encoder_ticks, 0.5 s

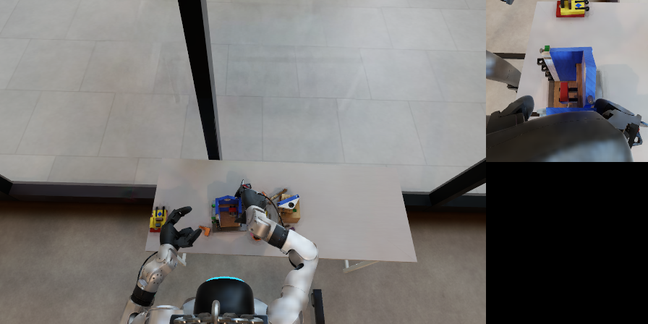R joints -68 -37 62 -2 44 66 -22, 348 -22 134, -8 60 -80, 100 6 -6, 76, tips -24 40 131, -28 126 125, -51 43 53. L joints 3 38 -5 -35 -77 26 44, 283 114 220, 54 -78 32, 83 44 -33, 79, tips 22 31 128, 23 118 127, 47 33 51. Camera 31 -30 1110, 45 -1 -89, 0 -100 2
1280,1630,2753,2026,2544,2802,1798,76,-24,40,131,-28,126,125,-51,43,53,2077,2481,1993,1650,1171,2342,2547,79,22,31,128,23,118,127,47,33,51

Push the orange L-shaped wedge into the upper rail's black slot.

1231,1576,2740,2002,2560,2820,1848,83,-23,40,131,-28,126,125,-51,43,53,2077,2481,1993,1650,1171,2342,2547,84,22,32,128,22,118,127,47,33,51
